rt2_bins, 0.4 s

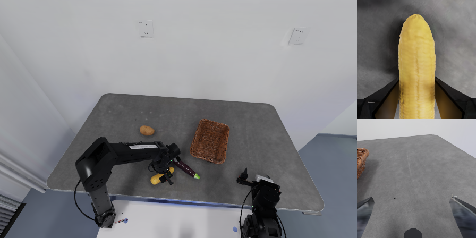R 228 -348 115, 93 -25 -27, -27 -96 -2, 88. L 207 96 22, -1 1 -100, -78 -63 0, 38. Camera -111 9 799, 68 4 -73, 9 -100 3

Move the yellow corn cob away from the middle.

0 128 128 128 128 128 128 0 129 128 157 128 128 128 255
